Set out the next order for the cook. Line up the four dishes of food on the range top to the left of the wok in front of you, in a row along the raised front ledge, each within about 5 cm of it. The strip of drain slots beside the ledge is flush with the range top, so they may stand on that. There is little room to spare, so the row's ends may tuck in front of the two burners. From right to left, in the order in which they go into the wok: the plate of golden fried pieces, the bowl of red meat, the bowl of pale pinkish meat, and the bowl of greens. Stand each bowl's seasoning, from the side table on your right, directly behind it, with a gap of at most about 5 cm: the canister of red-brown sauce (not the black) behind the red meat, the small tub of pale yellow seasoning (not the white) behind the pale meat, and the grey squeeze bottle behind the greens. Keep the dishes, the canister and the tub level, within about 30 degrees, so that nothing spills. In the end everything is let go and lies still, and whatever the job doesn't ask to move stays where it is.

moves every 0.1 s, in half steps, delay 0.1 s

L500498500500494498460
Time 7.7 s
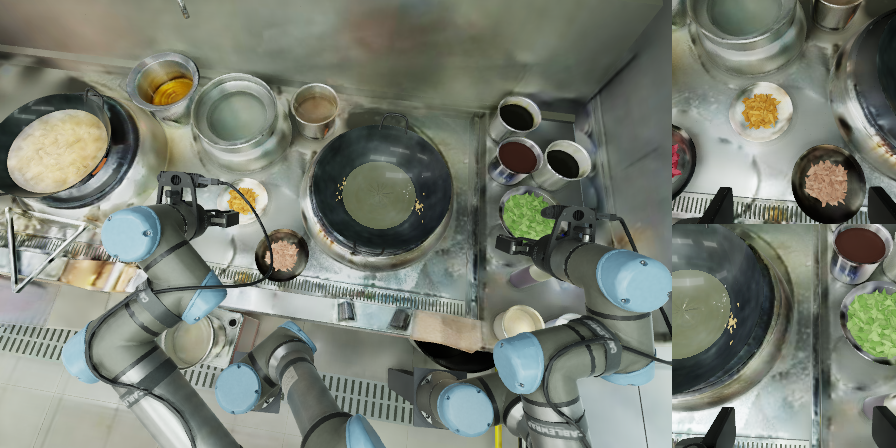C570 R602684309505588548599500490088 L429684327504588548600500492087

L500498500500490494460
L500498500500490494460
L500498500500496498461
L500496502500500500478
L500496502500500500485
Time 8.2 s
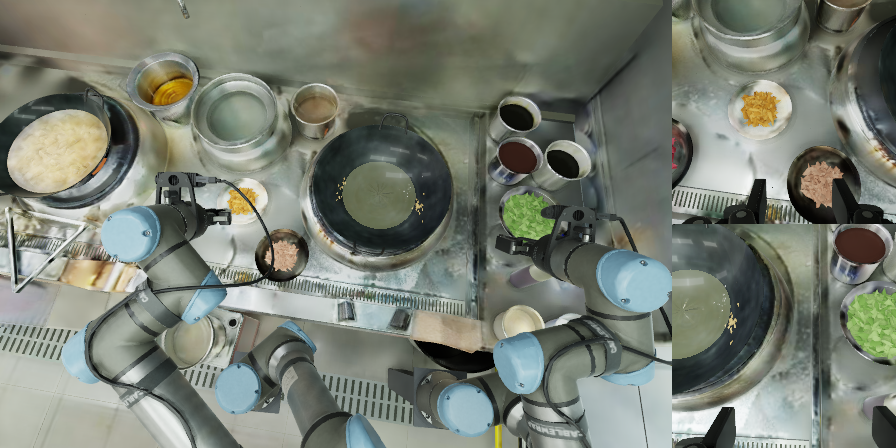C570 R602684309505588548599500490088 L429684327504588548600497497040

hold
hold
hold
L488524507498500496500
L461592524487498485500
L428690539474496465500
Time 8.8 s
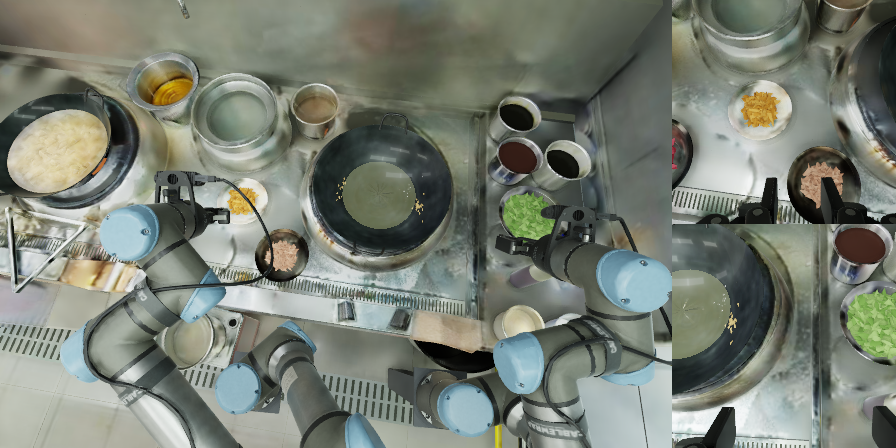C570 R602684309505588548599500490088 L428685328505588547600496497032

L414780534463492446500
L443706515474494459500
L461724488474490453500
L484744465475488443500
L490720464478488449500
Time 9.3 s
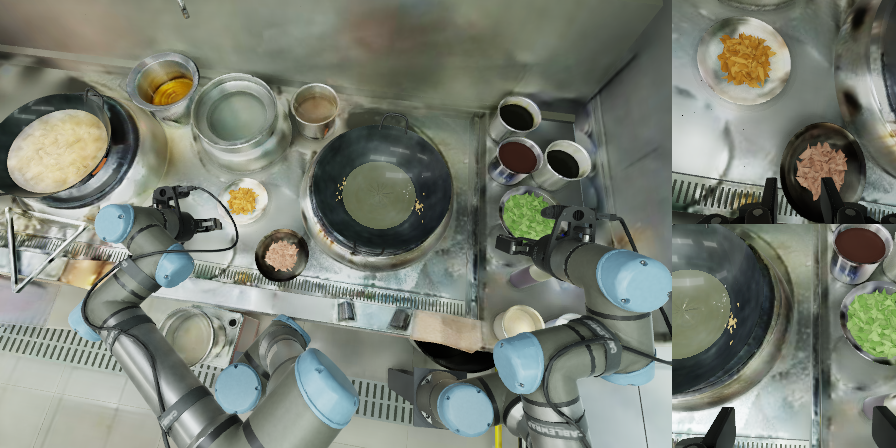C570 R602684309505588548599500490088 L414733332532590529593464507032

L520686451484486451500
L543662444488484451500
L561686429485480439500
L552608453492488460500
L529546477497494482500
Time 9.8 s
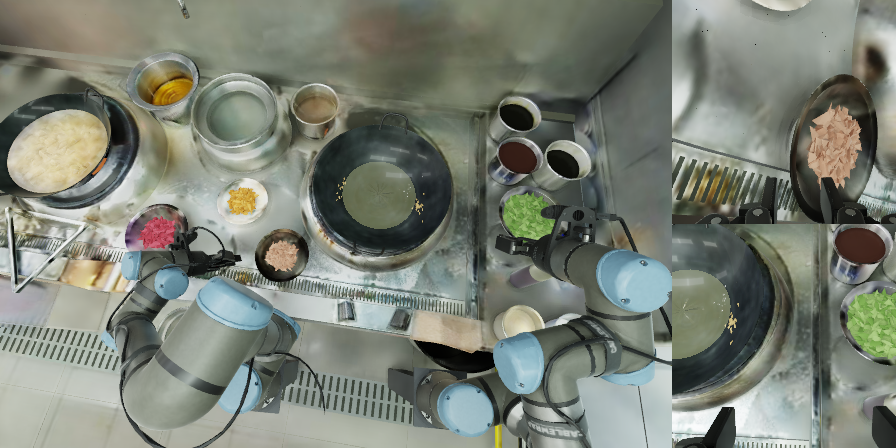C570 R602684309505588548599500490088 L419776321564573525569431523032

L514512491
L506502496
L506502498
L504502498
L506502498
L504502498
L504502498
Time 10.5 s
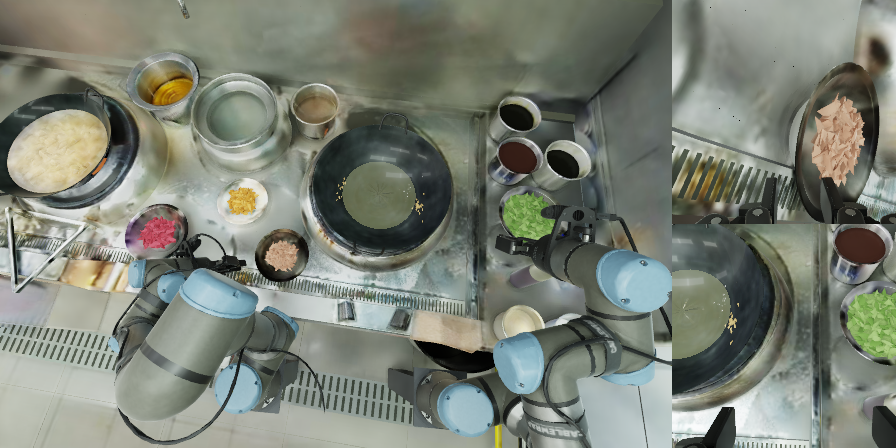C570 R602684309505588548599500490088 L422779319567570525565428525032

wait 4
L506508504
L525530515
L549556524
L569570527
L571564523
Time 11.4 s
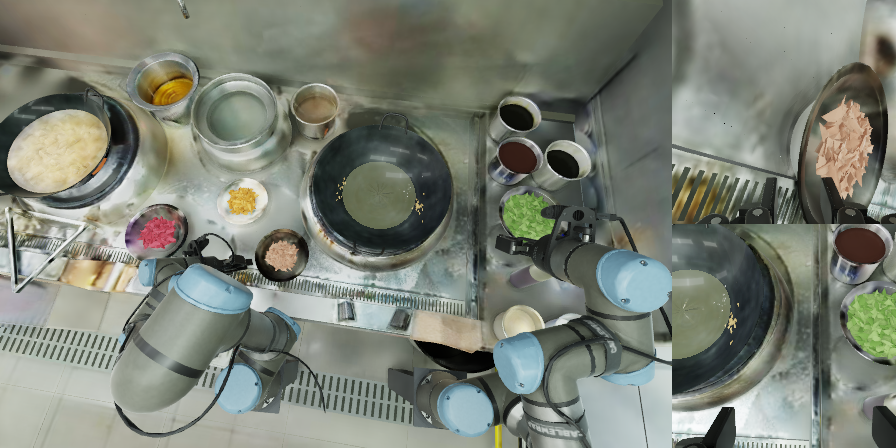C570 R602684309505588548599500490088 L427785321567570526565428525032

L553544516
L526520507
L508506500
hold
hold
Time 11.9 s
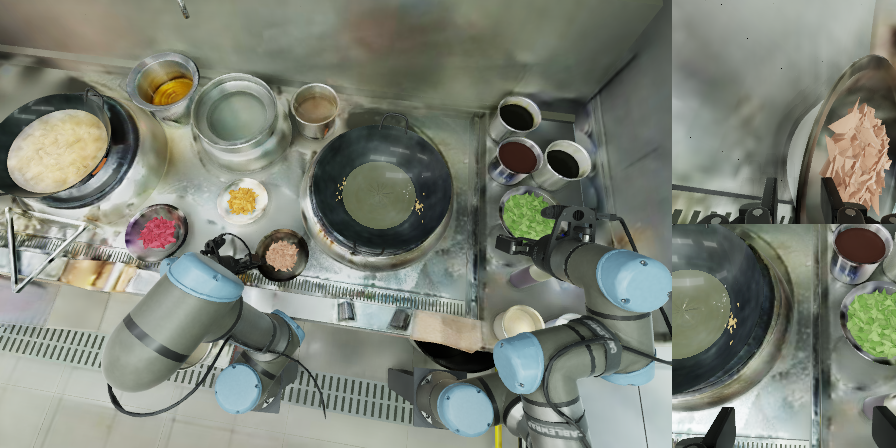C570 R602684309505588548599500490088 L435793324567570525565428525032

hold
hold
L500500500498500500468
L500498500498500500468
L500498500500500500468
L496498502502500500485
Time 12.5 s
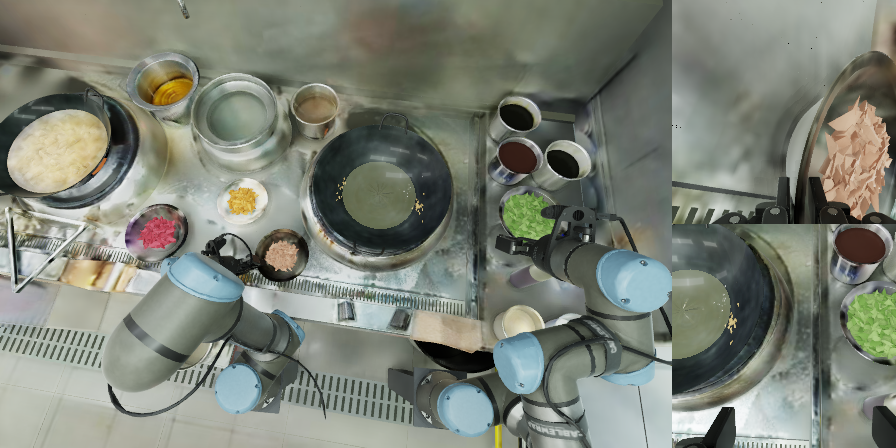C570 R602684309505588548599500490088 L436793323567570525565428525011

L496500502502500500492
L500500500500500500492
L490480508498498500492
L473436525498490500492
L458390540500484500492
